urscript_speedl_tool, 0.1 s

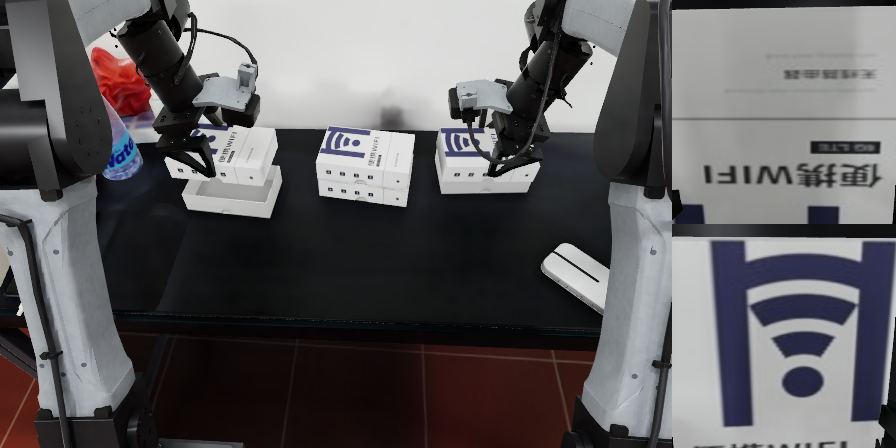R 223 485 542, -28 96 10, 0 -10 99, 86. L -187 444 512, 26 97 -1, -17 4 -99, 86. Camera 548, -3 77 63, 100 3 0

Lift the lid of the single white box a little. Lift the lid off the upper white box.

speedl(in_tool([0.001, 0.005, 0.012, 0.06, -0.02, -0.02]), a=5) # right
rq_move(60) # right
speedl(in_tool([0.000, 0.000, 0.000, 0.00, 0.00, 0.00]), a=5) # left
rq_move(57) # left
